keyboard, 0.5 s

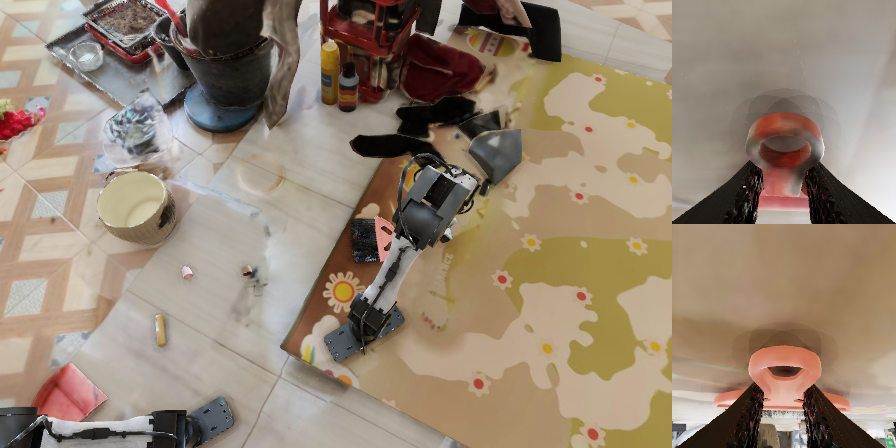R 192 1008 513, -50 86 -4, 7 -1 -100, 28. L -675 1008 15, 15 96 22, -83 1 55, 31. Camera 1027, 0 88 48, 100 0 0

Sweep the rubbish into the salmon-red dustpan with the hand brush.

R> a88 r94 s8 i9 q27 l18 x28 L> d3 r32 w9 e2 x31
